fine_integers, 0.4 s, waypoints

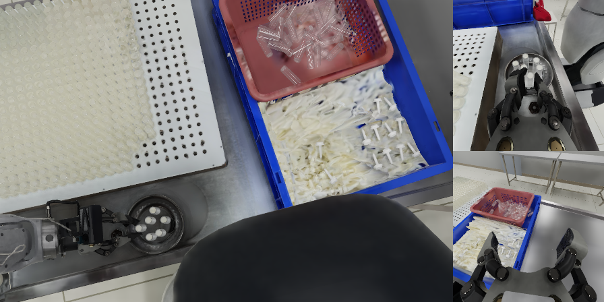R 354 -446 251, 90 36 -25, 37 -93 1, 121. L 227 211 48, -8 -93 -35, -100 9 0, 13. Camera 189 28 936, 17 -4 -98, -21 -98 0
35435,-44551,25104,-22738,-4516,-17682,12060,22701,21134,4768,13902,-15194,9707,1297

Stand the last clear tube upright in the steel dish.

35435,-44551,25104,-22738,-4516,-17682,12060,22696,21057,4826,13846,-15143,9760,2797
